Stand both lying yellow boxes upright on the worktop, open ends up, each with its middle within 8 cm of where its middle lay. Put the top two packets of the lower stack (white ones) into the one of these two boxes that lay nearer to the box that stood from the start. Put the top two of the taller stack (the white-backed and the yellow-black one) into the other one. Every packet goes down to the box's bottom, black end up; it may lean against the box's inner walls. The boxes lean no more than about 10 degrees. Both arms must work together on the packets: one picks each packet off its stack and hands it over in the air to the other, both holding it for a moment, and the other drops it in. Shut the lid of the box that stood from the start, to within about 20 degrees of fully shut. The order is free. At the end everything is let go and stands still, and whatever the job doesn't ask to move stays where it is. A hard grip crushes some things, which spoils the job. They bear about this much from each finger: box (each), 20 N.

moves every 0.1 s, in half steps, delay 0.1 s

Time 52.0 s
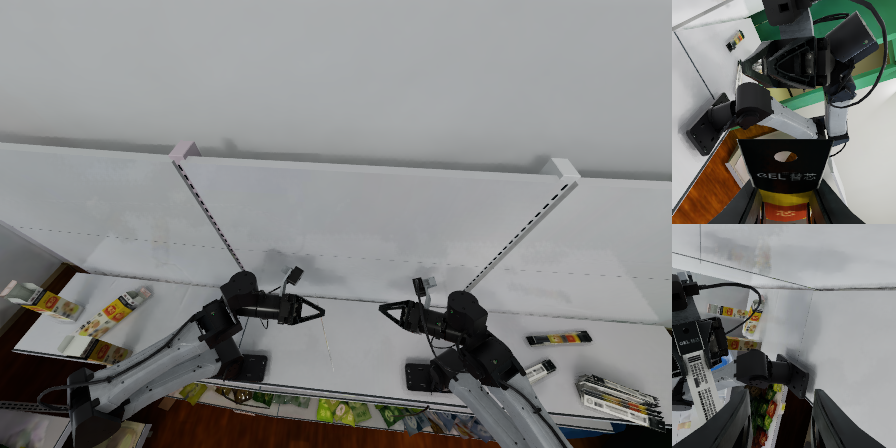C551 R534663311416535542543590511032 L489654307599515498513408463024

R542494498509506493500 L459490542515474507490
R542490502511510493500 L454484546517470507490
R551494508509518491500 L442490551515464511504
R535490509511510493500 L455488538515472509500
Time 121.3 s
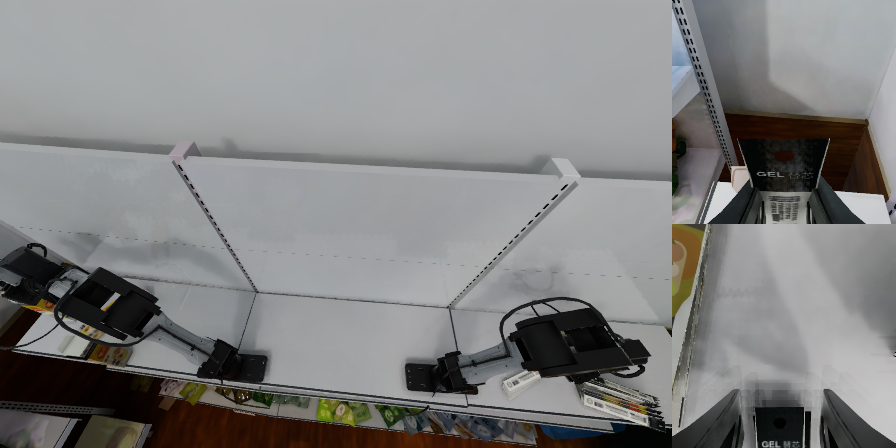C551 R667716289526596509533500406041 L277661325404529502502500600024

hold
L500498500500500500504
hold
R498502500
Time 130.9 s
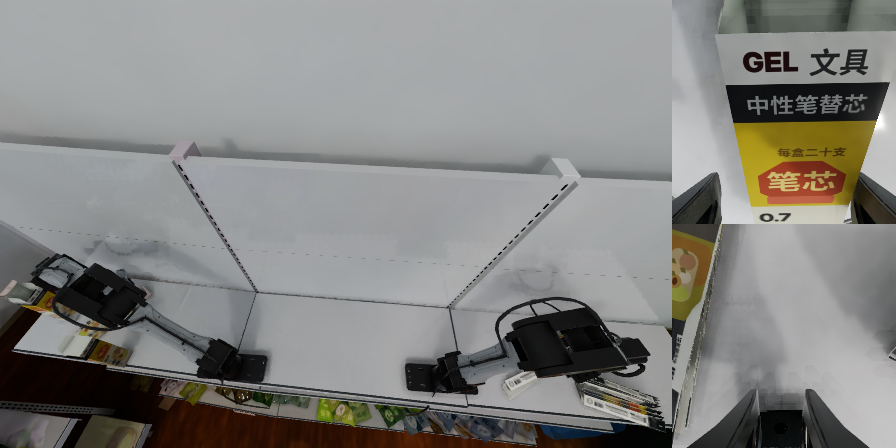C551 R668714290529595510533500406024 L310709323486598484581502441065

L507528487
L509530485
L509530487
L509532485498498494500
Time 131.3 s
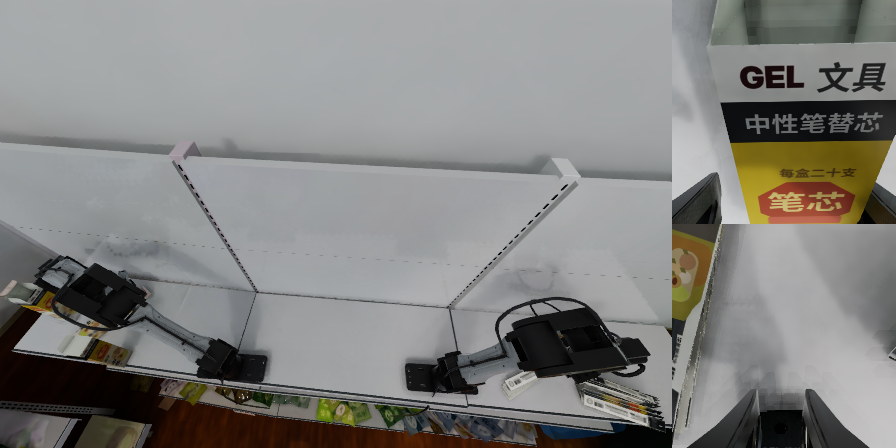C551 R668714290529595510533500406024 L310711324485598485581503441065

L509532485498498494500
L511530483498498494500
L511524483498498494500
L509520485500498494500
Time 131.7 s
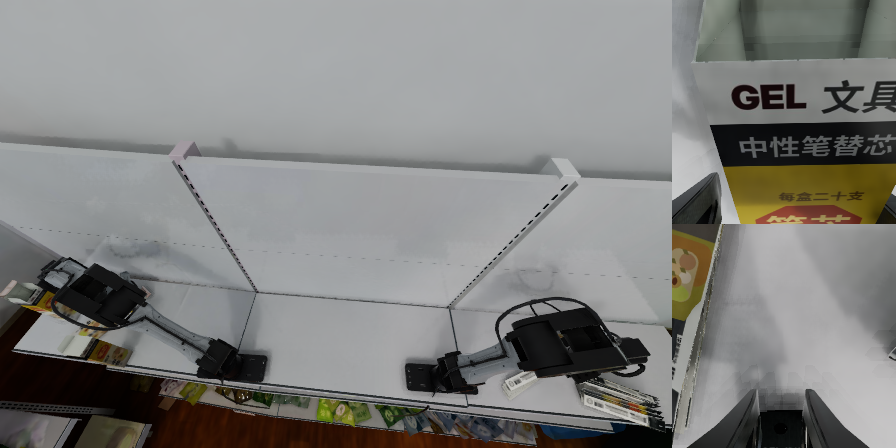C551 R668714290529595510533500406024 L310713324485598485581503441065

L509518485
L509518485500496496500
L509518485
L507512487
L503504492
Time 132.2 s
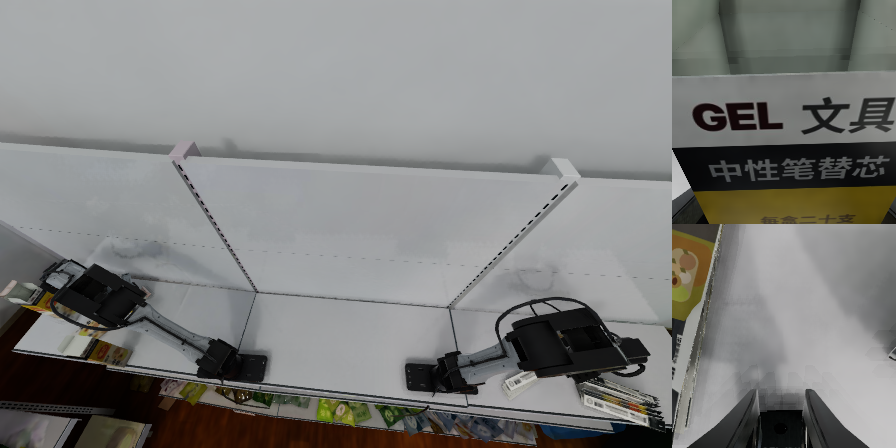C551 R668714290529595510533500406024 L311715322487598484581501441065

hold
hold
hold
hold
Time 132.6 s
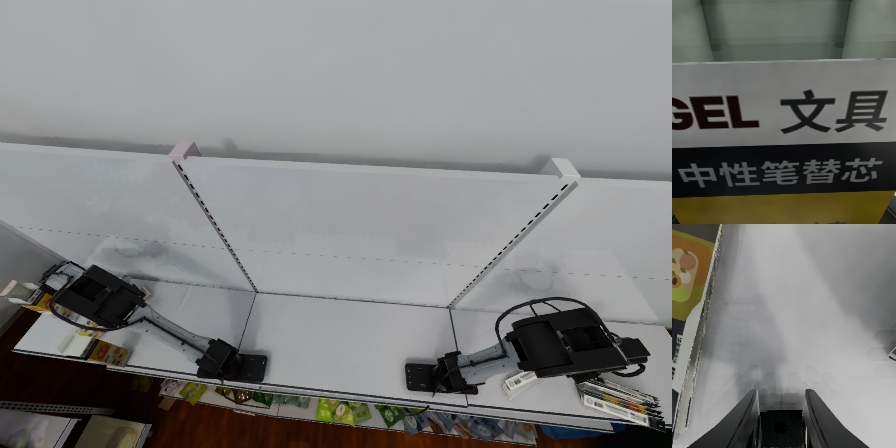C551 R668714290529595510533500406024 L311715322488598484581501442064

hold
L500498500500500500495
L500498500500500500495
L500496500500500500494
L500498500500500500494
L498498500500500500494
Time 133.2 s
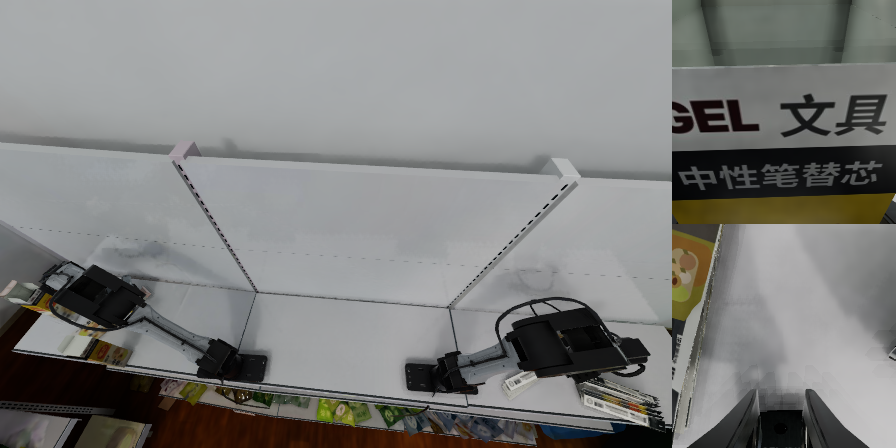C551 R668714290530595510533500406024 L311715322488598484581501442055

L500498500500500500494
L498496500500500500494
L498498500500500500494
L498496502500500500494
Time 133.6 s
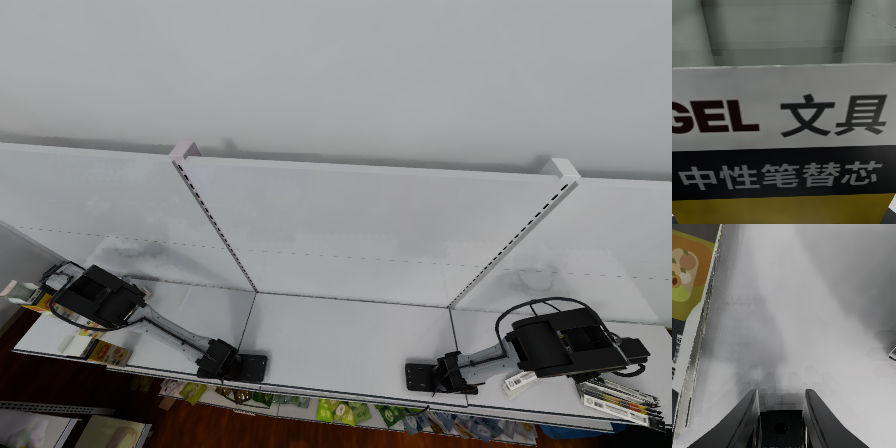C551 R668714290530595510533500406024 L311715322488598484581501442047

L496496502500500502494
L496496502
L496498502
hold
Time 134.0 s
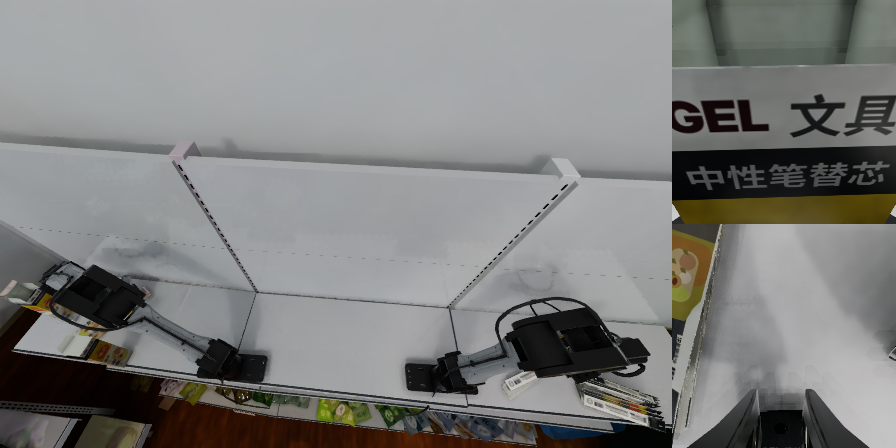C551 R668714290530595510533500406024 L311715322488598484581501442046

L498498500500500500507
hold
L496496502
hold
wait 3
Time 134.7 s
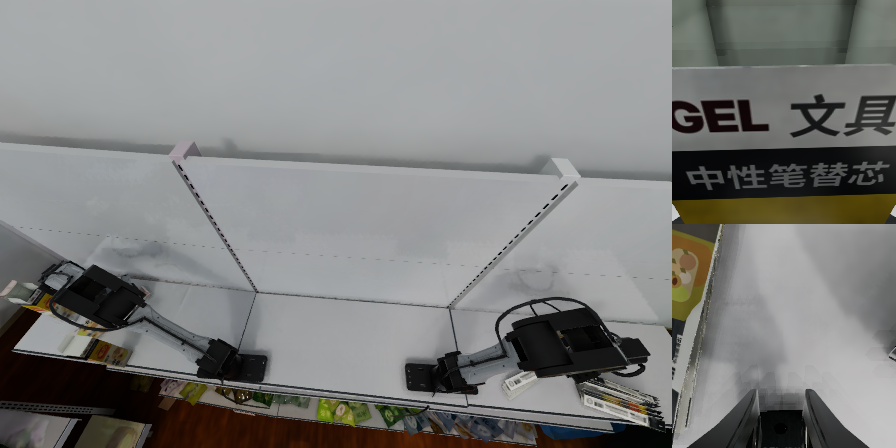C551 R668714290530595510533500406024 L310715322487598484581502442046

hold
L500496500500500502500
L500490500
L498472500502500506500
L494456502505500512500
L490438503509494517500
L490422501516490521500
L490420497524482524500
L493430493530476524500
L501448490534472519500
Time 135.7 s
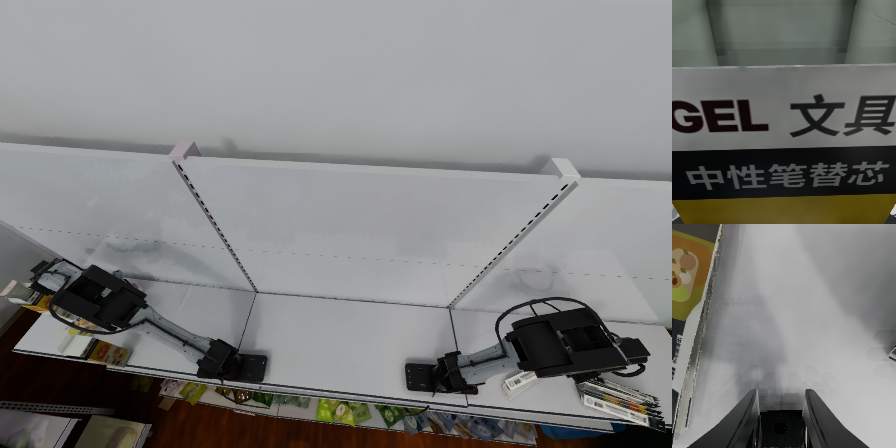C551 R668714290530595510533500406024 L307705322476597492584516448046

L505458494536470517500
L508460497538468517500
L508456501540468517500
L506452501540466517500
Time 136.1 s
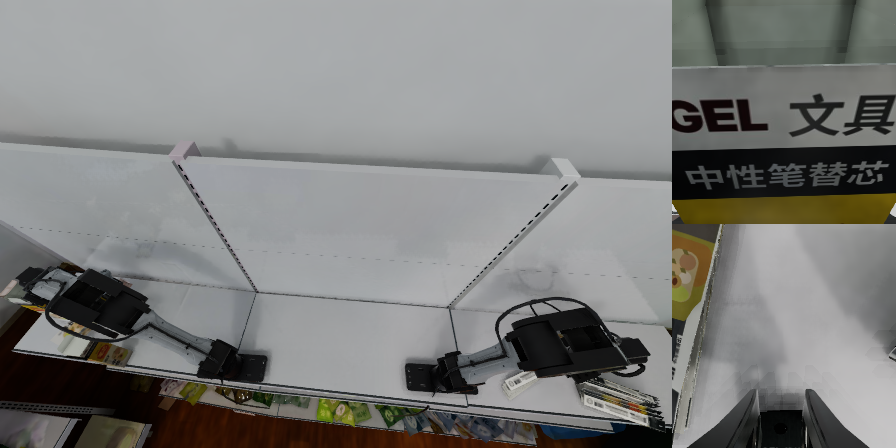C551 R668714290530595510533500406024 L306702321467594504588532466046

L506452503542466517500
L506454505542466517500
L509456507541466515500
L509458509541468515500
